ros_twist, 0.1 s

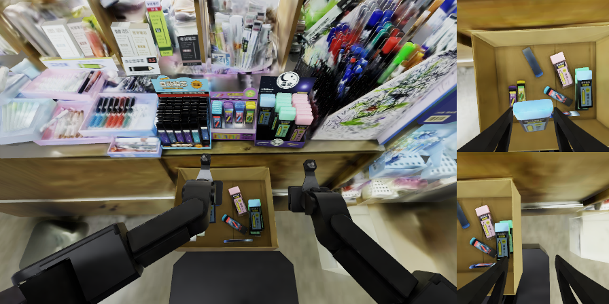R 415 -192 275, 43 1 -90, 0 -100 -1, 53. L 435 90 262, 36 -1 -93, -5 -100 0, 45. Base. Camera 218 25 882, 50 0 -86, 0 -100 0

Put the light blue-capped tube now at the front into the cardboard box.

right_twist: {linear: {x: -0.011, y: -0.035, z: 0.021}, angular: {x: -0.03, y: -0.04, z: 0.02}}
right_gripper: {position: 0.053}
left_twist: {linear: {x: -0.028, y: 0.006, z: -0.116}, angular: {x: 0.03, y: 0.33, z: 0.08}}
left_gripper: {position: 0.041}
cmd_vel: {linear: {x: 0.000, y: 0.000}, angular: {z: 0.00}}
